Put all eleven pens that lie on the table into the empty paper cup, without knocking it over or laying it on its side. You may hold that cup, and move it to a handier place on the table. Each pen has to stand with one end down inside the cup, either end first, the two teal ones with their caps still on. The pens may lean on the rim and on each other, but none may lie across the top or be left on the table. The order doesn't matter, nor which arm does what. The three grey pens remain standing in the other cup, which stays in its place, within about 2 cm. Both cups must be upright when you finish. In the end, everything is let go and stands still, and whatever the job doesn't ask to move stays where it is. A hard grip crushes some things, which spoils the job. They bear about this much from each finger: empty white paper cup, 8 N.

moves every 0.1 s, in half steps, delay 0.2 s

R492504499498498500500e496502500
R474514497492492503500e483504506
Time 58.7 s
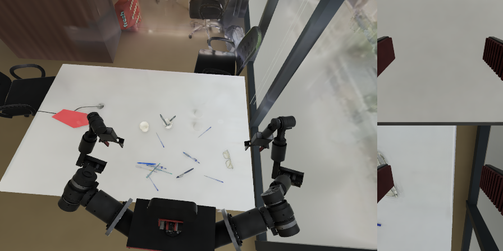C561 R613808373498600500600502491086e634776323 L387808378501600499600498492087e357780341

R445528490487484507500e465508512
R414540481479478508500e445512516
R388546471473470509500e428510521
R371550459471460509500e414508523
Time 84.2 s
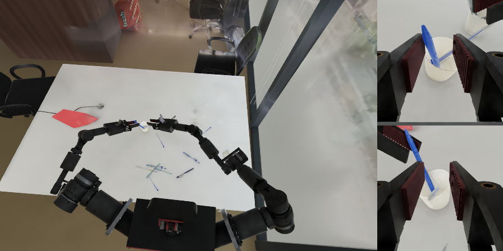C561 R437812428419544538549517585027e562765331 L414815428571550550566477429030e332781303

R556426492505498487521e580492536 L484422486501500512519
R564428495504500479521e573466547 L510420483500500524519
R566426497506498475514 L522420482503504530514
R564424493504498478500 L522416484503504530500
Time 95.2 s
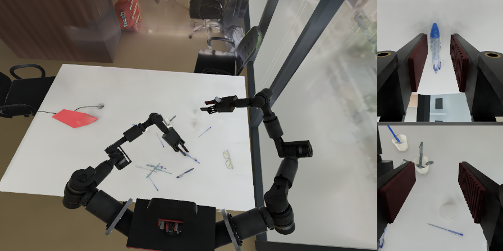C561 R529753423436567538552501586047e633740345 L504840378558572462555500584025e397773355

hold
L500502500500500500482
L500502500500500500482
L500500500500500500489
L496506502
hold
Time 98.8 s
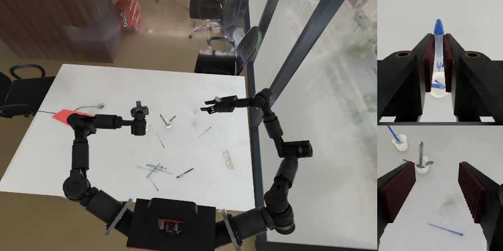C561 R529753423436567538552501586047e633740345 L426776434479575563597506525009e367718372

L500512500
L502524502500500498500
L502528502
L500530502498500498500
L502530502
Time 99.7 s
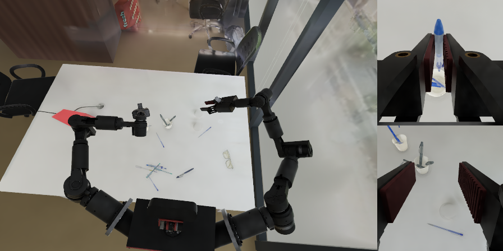C561 R529753423436567538552501586047e633740345 L427784435480576562597505525009e367721372

L500526500e498526498
L500528498
L500528500
L500530500
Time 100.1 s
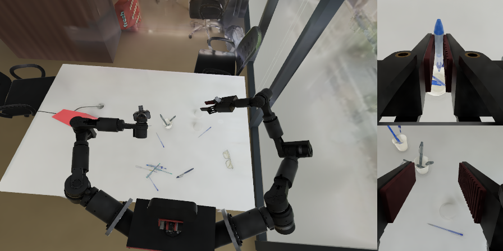C561 R529753423436567538552501586047e633740345 L427790435480576561597506524009e367725372

L500526498
L500524500
L500528500
L498524500
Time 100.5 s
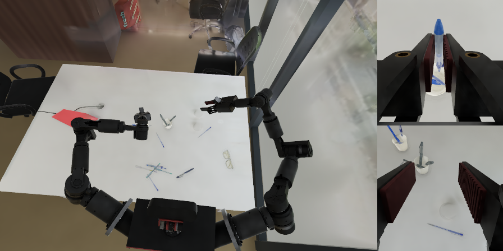C561 R529753423436567538552501586047e633740345 L427795435480576561597506524009e367727371

L498524500
L500526500
L500522500
L500522500e498522496
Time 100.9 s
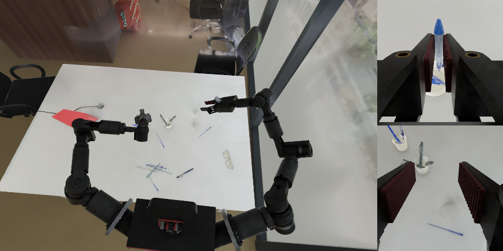C561 R529753423436567538552501586047e633740345 L427801435480576561597506524009e367729371

L500528500e498524496
L500526498
L498524498
L500526500
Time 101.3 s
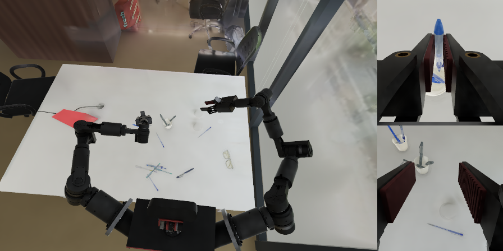C561 R529753423436567538552501586047e633740345 L427806435480576561597506524009e367733370

L500524500
L500514500
L500506500
L500502500500500500517
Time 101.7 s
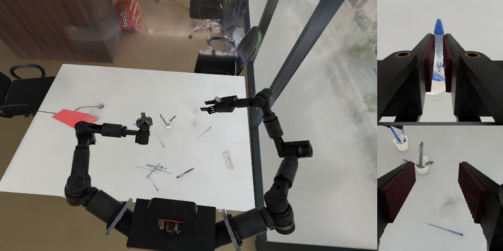C561 R529753423436567538552501586047e633740345 L427810435480576561597506524009e367735370

L500502500500500498517
L500502500500500498513
hold
hold
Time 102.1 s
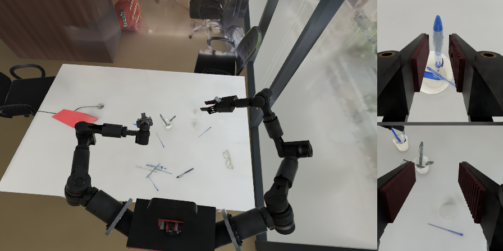C561 R529753423436567538552501586047e633740345 L428811435480577561597506524023e367735370

hold
hold
L502482498
L504464496
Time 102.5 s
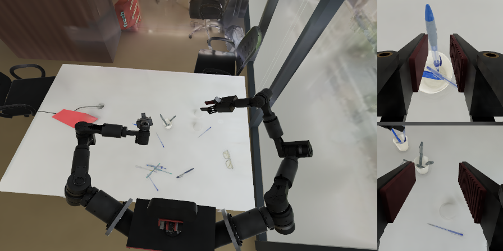C561 R529753423436567538552501586047e633740345 L428811435480577561597506524024e367735370

L507444493
L507432489
L505432471506500499525
L501438456512500497525e496502498
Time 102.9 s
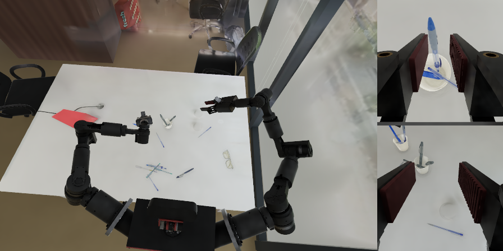C561 R529753423436567538552501586047e633740345 L428803433480577561597505524024e367733371

L499440450512502497518e496508498
L499442448512502497500
L501442448512500497500
L499442448510500499500
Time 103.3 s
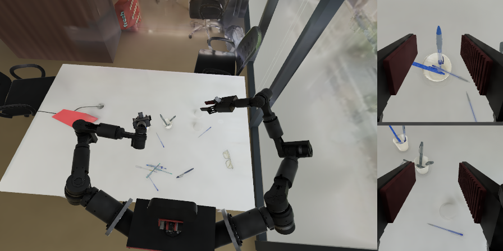C561 R529753423436567538552501586047e633740345 L428790424481572566597502525047e367731371

L499464472506502499500
L503490492e502512500
hold
hold
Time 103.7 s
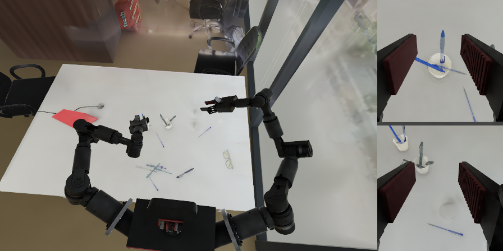C561 R529753423436567538552501586047e633740345 L428780417483568571597499525047e368731371

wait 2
L500500500491532533500
L500500500483564568500
L500500500481570572500
L500500502483568572500e500508498
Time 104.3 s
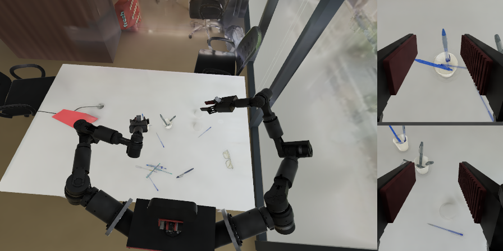C561 R529753423436567538552501586047e633740345 L428780416483568571598519506047e368731371

L498500500483568572500
L500500500481570572500
L500500500481570572500
L500500500483568572500
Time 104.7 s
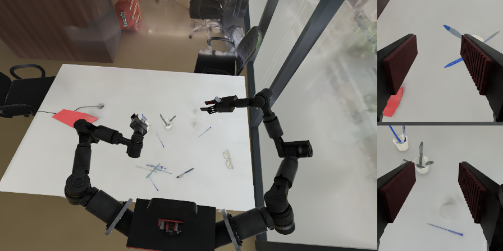C561 R529753423436567538552501586047e633740345 L428780417482568571560565453047e368731371

L500500500483568572500
L500500500481568572500
L500500500481568572500
L500498500481570572500e498510498
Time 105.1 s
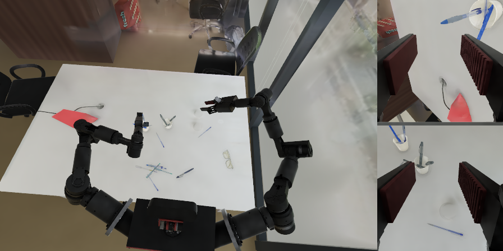C561 R529753423436567538552501586047e633740345 L428781416482568571484569429047e368731371

L500500500481570572500e498512498
L500502500481568570500
L500500500490536537500
L500498500499506506500e502510498
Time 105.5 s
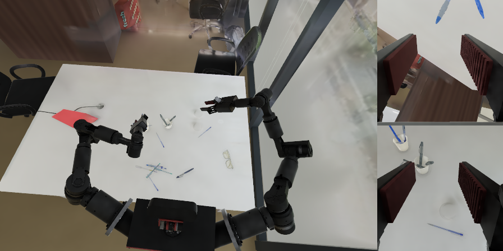C561 R529753423436567538552501586047e633740345 L428781416482568571418529451047e368731371

Le502514498
hold
hold
L506506497500502500500e502504500
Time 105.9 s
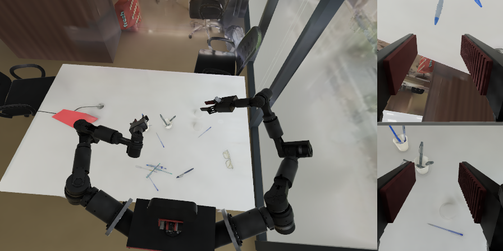C561 R529753423436567538552501586047e633740345 L428781416481568571411519458047e368731371

L521522490494510505500e508514499
L542544478489522509500e516524500
L561564464485532514500e524536498
L577580448482542516500e532548495
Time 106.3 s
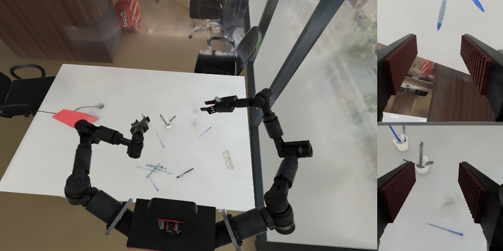C561 R529753423436567538552501586047e633740345 L431784415484570570409516463047e370733371

L590592433478550518500e535556492
L598600416476554519500e541562488
L604604399478558516500e544568481
L609602384477562514500e544572475
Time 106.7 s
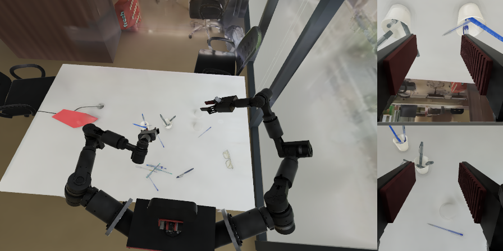C561 R529753423436567538552501586047e633740345 L448801403497578563400500495047e376743370

L606598373477564512500e543574469
L603588365479564510500e541572466
L596578361483562506500e538568462
L588564362484556502500e534564460
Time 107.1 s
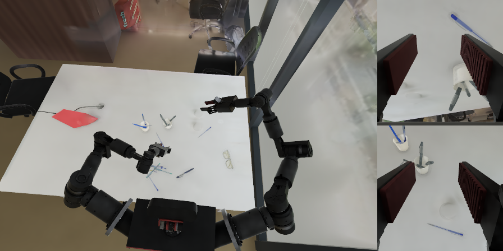C561 R529753423436567538552501586047e633740345 L470821379513587547410491542047e385757365

L577550369486550499500e532556461
L566536383488544499500e526548463
L552526402492536497500e521540468
L539516428494526497500e513528474
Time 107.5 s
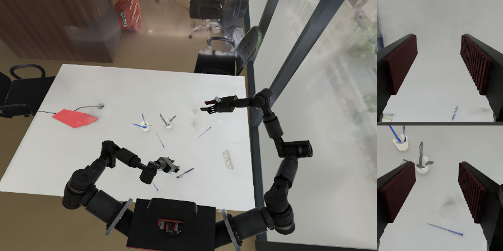C561 R529753423436567538552501586047e633740345 L488834352528592529435495576047e391769358

L522510456496516498500e508518483
L508504483e503508494
hold
hold
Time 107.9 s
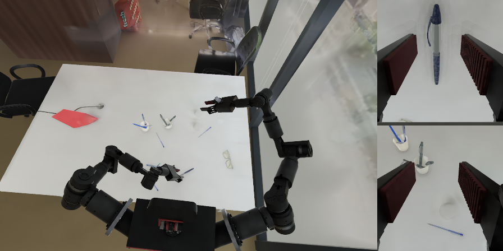C561 R529753423436567538552501586047e633740345 L494837339533592520449499586047e394775353

hold
hold
L500502500500500500479
L500504500500500500479
L500504498500500500486
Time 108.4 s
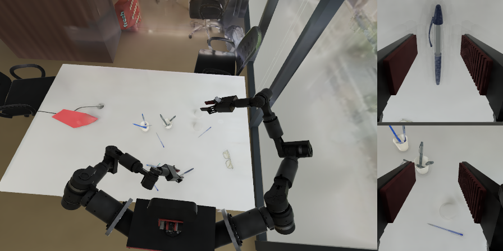C561 R529753423436567538552501586047e633740345 L494837338533592520449499586044e394775353

L500504498e496516484
Le496518482
L500506498
L500504500
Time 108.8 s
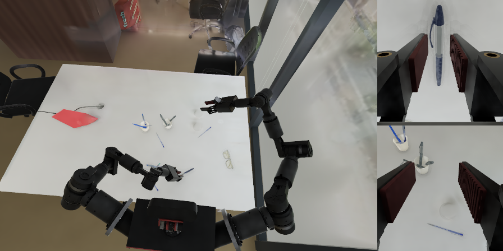C561 R529753423436567538552501586047e633740345 L495838338533592520450499587024e394776351

L500506500
L500506500
L500506500e494518483
L500504500e494520479
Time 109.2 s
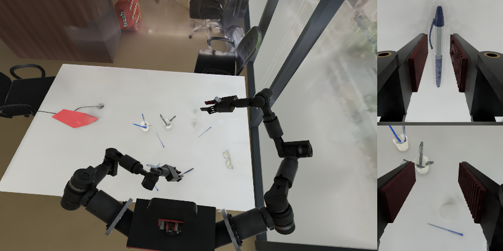C561 R529753423436567538552501586047e633740345 L495838338533592520449500586024e394778350

L500506498
L500506500
L500504500
L500504500
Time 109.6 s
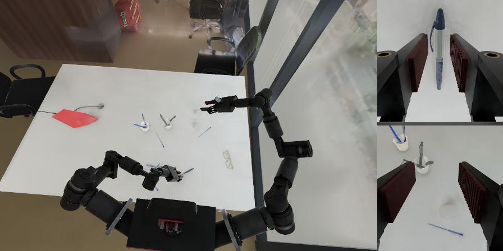C561 R529753423436567538552501586047e633740345 L495840338533592520450500586024e393780347

L498504500e494516483
L498504500e494518481
L500506498
L500500500
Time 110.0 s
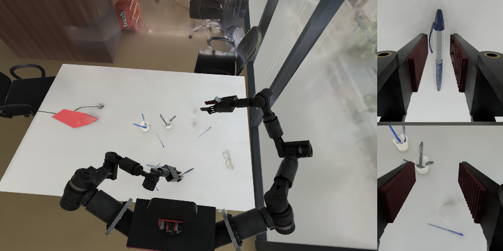C561 R529753423436567538552501586047e633740345 L495840338533592520450499587024e393782346

L500500500
hold
hold
L500500500500500500482
L500500500500500500482
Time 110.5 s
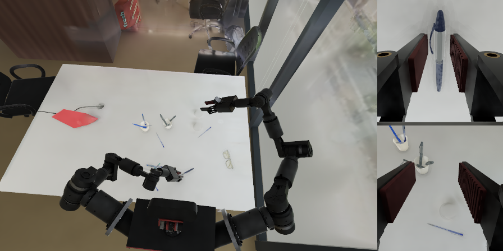C561 R529753423436567538552501586047e633740345 L495841338533592520450500586024e393782345

L500500500500500500489
hold
hold
hold
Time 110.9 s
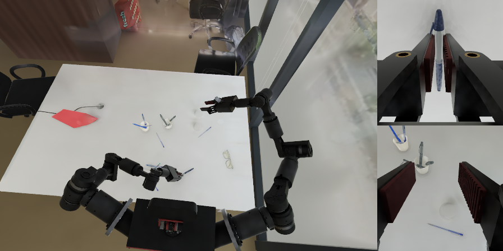C561 R529753423436567538552501586047e633740345 L495841338534592520450500586009e393782345

L500474500
L500448500
L502416500492486501500
L502396500486472503500
L506386497484470504500e599478502
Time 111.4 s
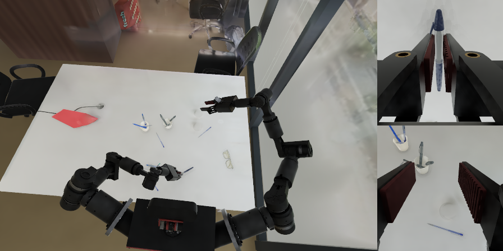C561 R529753423436567538552501586047e633740345 L494834339532593520447500585009e397781346

L508384495482470502500e599468504
L508382497482468502500
L506384497484468502500
L506384497484468500500
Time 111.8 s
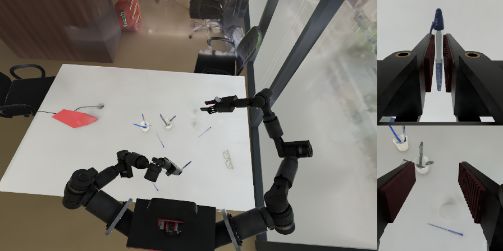C561 R529753423436567538552501586047e633740345 L494811338525596515428508569009e415775348

L506384495482470500500e560410538
L506386495482470500500e543398548
L502384502484472500500
L502384502484470498500
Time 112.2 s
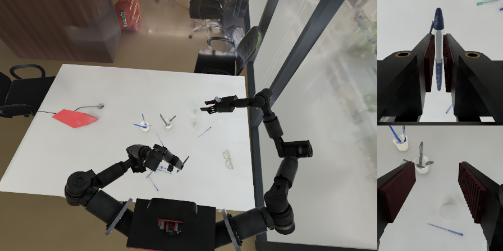C561 R529753423436567538552501586047e633740345 L495787336521598507413515547009e431761351

L504384498481470496500e520400534
L504432498490484497500e499430530
L502478502
hold
